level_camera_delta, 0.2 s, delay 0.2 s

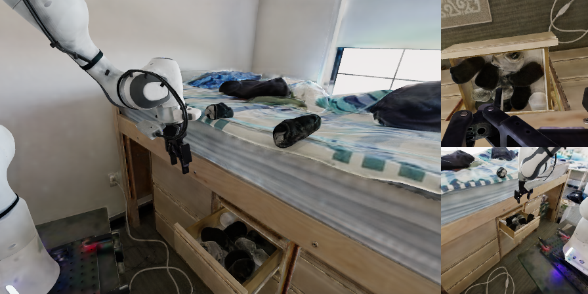R -117 363 637, 12 99 -5, -57 11 82, 88. Camera 176, 2 40 92, 100 -6 0

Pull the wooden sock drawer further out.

R562628474507487504500
